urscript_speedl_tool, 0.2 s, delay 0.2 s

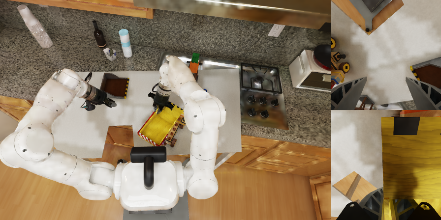R -29 904 480, -23 94 -26, 84 6 -54, 5. L -269 883 532, 39 89 23, -78 19 60, 59. Camera 1085, 2 88 48, 100 -2 0

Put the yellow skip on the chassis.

speedl(in_tool([0.006, 0.010, -0.003, -0.02, 0.03, -0.05]), a=5) # right
rq_move(255) # right
speedl(in_tool([0.051, -0.044, 0.051, 0.26, -0.07, -0.30]), a=5) # left
rq_move(80) # left
